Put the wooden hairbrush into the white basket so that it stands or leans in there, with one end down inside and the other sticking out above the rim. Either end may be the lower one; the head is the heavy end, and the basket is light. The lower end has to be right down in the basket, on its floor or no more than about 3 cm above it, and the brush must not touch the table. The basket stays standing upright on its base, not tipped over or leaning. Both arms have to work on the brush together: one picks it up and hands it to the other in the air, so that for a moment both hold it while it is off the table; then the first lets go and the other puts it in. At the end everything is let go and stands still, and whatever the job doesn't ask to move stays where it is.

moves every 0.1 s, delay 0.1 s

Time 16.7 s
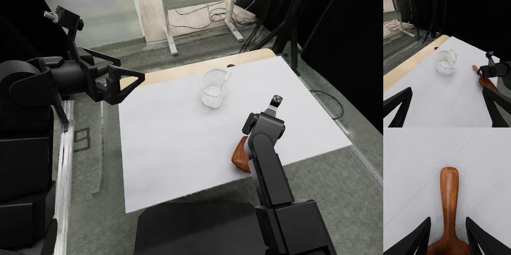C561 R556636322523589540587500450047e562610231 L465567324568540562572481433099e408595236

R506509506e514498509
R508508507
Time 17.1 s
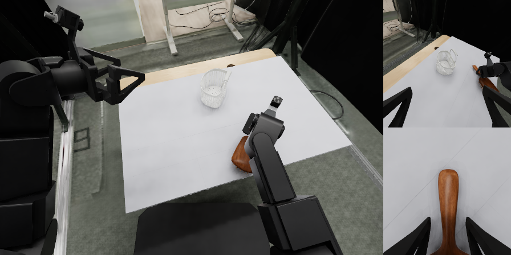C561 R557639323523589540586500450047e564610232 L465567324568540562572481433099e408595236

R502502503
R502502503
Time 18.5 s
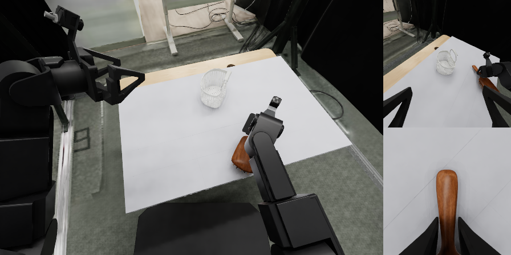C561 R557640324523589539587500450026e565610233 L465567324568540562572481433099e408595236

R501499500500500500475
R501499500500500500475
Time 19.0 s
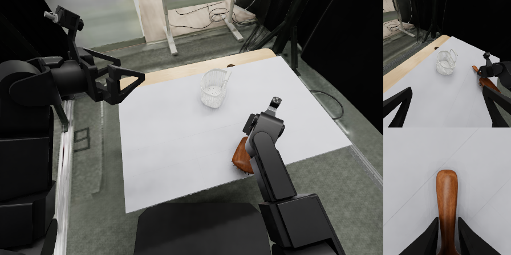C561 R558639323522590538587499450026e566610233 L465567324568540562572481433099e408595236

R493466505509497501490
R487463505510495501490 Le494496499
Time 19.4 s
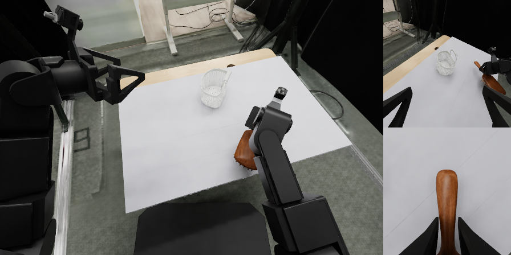C561 R555625325519585549589505456026e567609233 L465568324568540562572481433099e407594236

R480461505515493501490
R481469502512494502490
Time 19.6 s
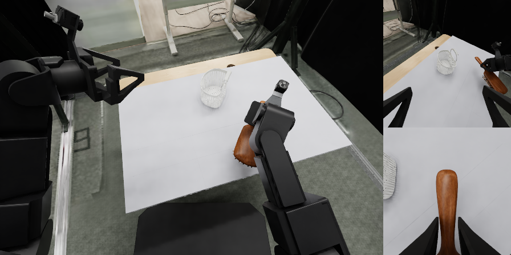C561 R553620327518581556591508459026e567609234 L465568324568540562572481433099e406594236

R479472500512493502490
R474471501514492503490
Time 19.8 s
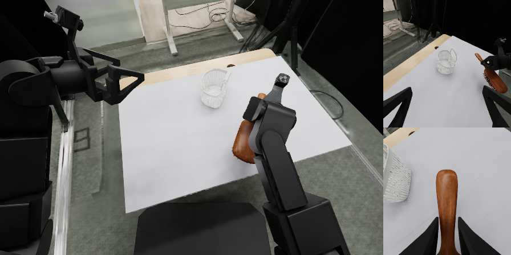C561 R550614329516576563592511464026e567609234 L465568324568540562572481433099e406594236

R478478497510494503490
R478479498511493503490e504500497
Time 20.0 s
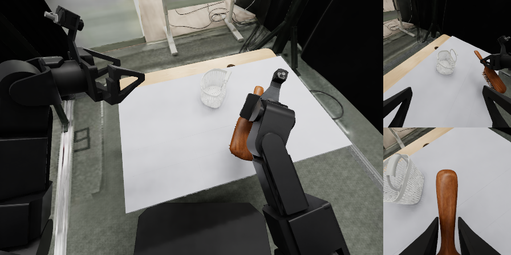C561 R546609330512570571594515469026e567609234 L465568324568540562572481433099e406594236

R474475500515491503490e506499497
R473474499516490501490 L504499501
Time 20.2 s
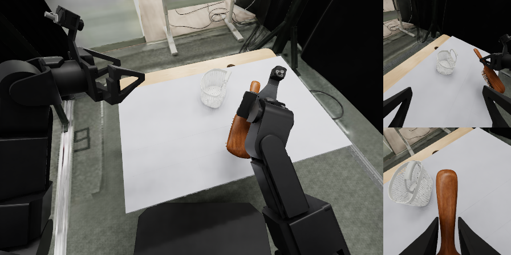C561 R542605331508563577595519475026e567609234 L465568324568540562572480433099e406594236

R476476499516491502490 L509498503500502500500
R475481498515490503490 L514496504500503499500e500497514
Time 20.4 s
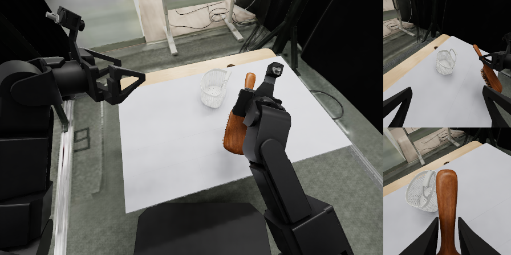C561 R537599333502553585596521484026e569609234 L466568324568540561572480433099e406594237

R478483498515491502490 L516494507500503499500e502497517
R479485498515491501490 L516497507500504500500
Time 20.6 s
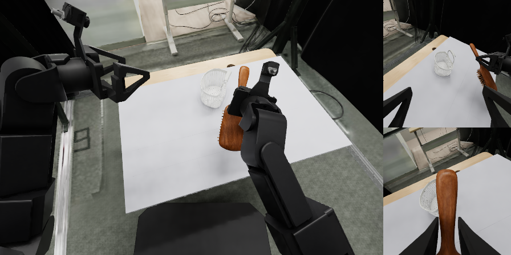C561 R533596334496543590597524493026e570609233 L469567325570540560570480432099e406593239

R478486498515490502490 L516497508500504500500
R479490498515491502490 L516499509499503499500
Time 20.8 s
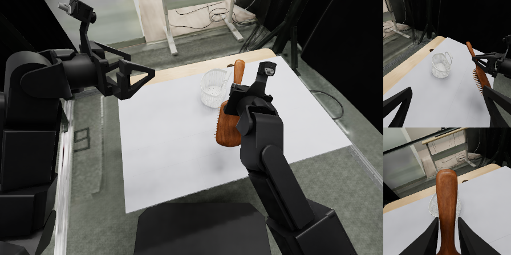C561 R529592335490531594597525502026e571609232 L472565325571539558568481429099e407593242

R481493498514491501490 L517500510499503499500
R479498499512490501490 L516499510499503499500
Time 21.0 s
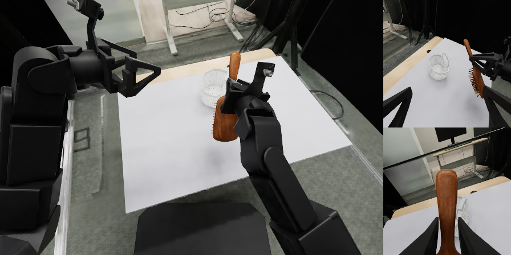C561 R524586335481515597596525514026e574609232 L476564327574539555565480427099e408593246

R481501500512491500490 L516500510498503499500
R482501501513492500490 L516500510498503499500e505497517
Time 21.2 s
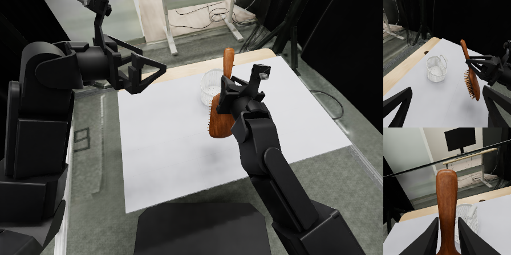C561 R521585336477507597595524521026e575608232 L478564327575539554564480426099e409593248

R480500502514491500490 L517500510499503499500e504496517
R480499504514491500490 L515500510499503500500
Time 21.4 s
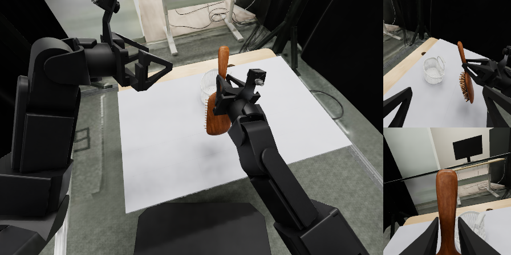C561 R517584336471496596593522529026e577608232 L482564329576539552562480424099e410592251

R481497506514491500490 L515500510498502500500
R483496505513492501490 L515499510499502499500
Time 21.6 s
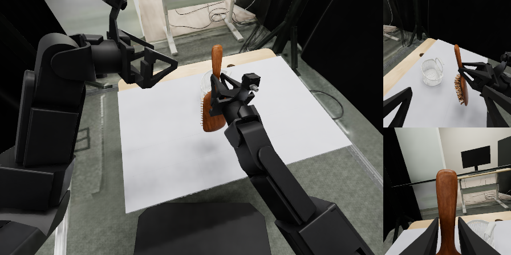C561 R514583336465485592591518538026e579607234 L484563330577539550560480423099e411591254

R485498504510493500490 L514499509499503499500
R487500504508494500490 L510501509
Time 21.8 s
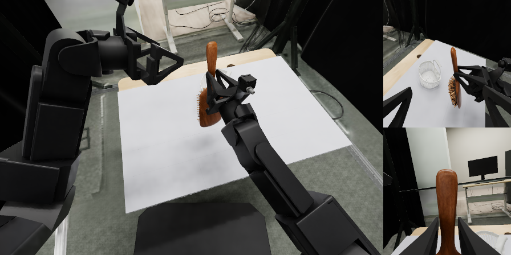C561 R511581337460476588588515544026e580607237 L487563331578539548559479422099e412591257

R492500503504497500490 L507501507
R494501502503498500490 L507501505e500497506
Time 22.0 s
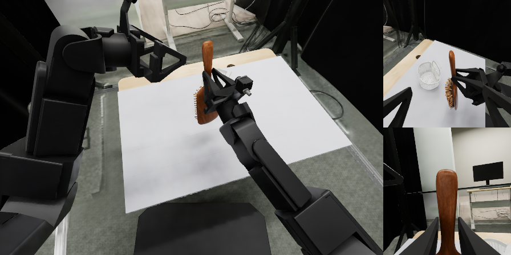C561 R509581338457471586587512548026e580606239 L489562332579539547558479421099e413591258

R492498500505497501490 L506502506499501500500e499496507
R490497502506496500490 L506501506
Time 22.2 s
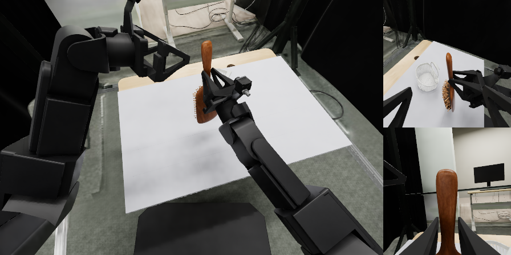C561 R508581338456469584586511549026e580606240 L491562332580538547557478421099e414591259

R491497503506496500490 L502502508499500500500
R492498502506496500490 L505502506
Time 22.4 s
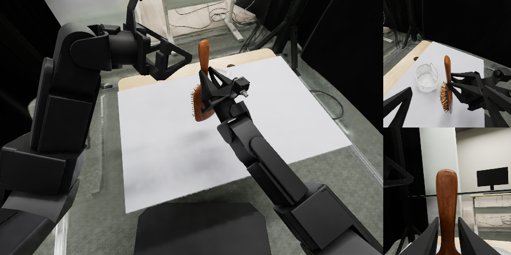C561 R506580338454465581585510552026e580606242 L492562332580539546556479420099e414590261

R494499501504498500490 L504502506499501500500
R496501501 L503500504
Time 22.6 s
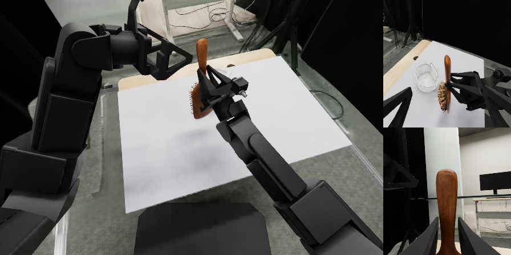C561 R505579338452461579584508554026e581605244 L492562333580539546556479420099e414590261

R497500500 L502501505
R497499499 L501502504
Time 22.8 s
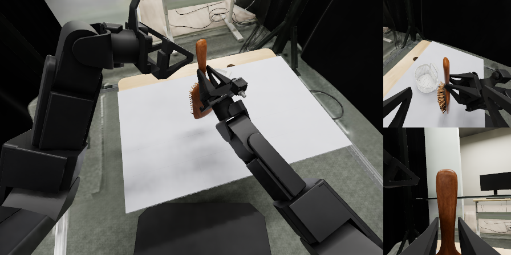C561 R505580339452461579584507554026e581605244 L492562333580539545556479420099e414590262

R497498499 L501502504
R497498499 L502501503
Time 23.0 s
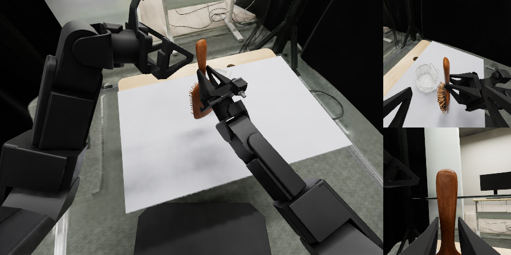C561 R505580339452461579584507554026e581605244 L492562333580539545556479420099e414590262

R498498499 L501500502
R498498500
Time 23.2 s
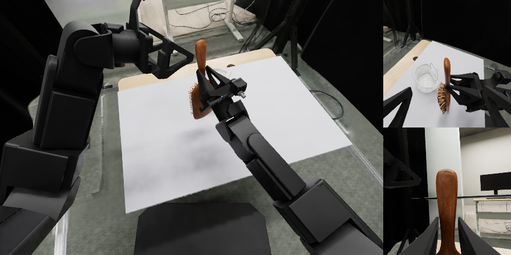C561 R505580338452461579584507555026e581605244 L493562333580539545556478420099e414590262

R499498500
R499498500
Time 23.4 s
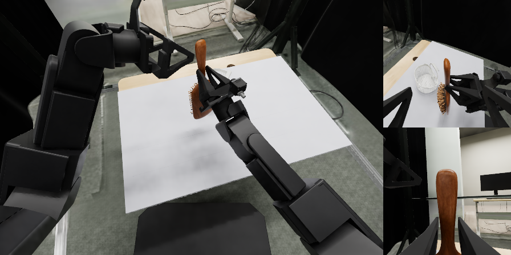C561 R505580338452461579583507555026e581605244 L493562334580539545556478420099e415590262

hold
hold
L508503505500500500483
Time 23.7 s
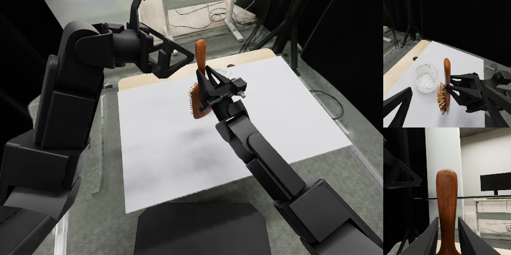C561 R505580338452461578583507555026e581605244 L493562334580539545556478420099e415590262

L516506509500500501483
L522510512499500501473
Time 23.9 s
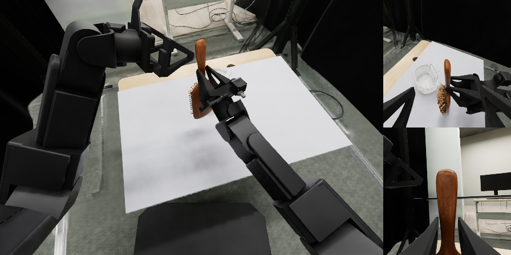C561 R505580338452461578583507555026e581605244 L495563335580539545556478420081e417590264

L521510511499500500483
L516510510499500501491
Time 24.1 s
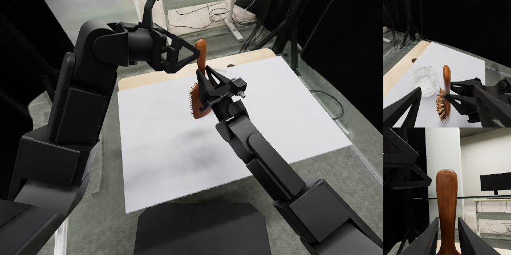C561 R505580338452461578583507555026e581605244 L499564337580539545556478420067e419591265

L509507505
L507505505500500500483
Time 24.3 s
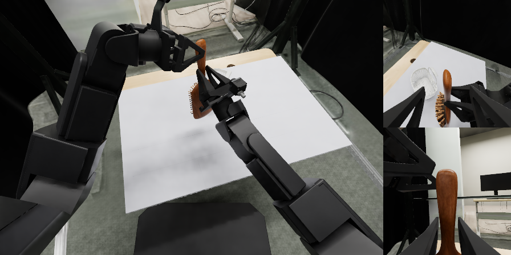C561 R505580338452461578583507555026e581605244 L501566339580540545556478420062e421591267

L508505505500500500483
L509506504500500501490
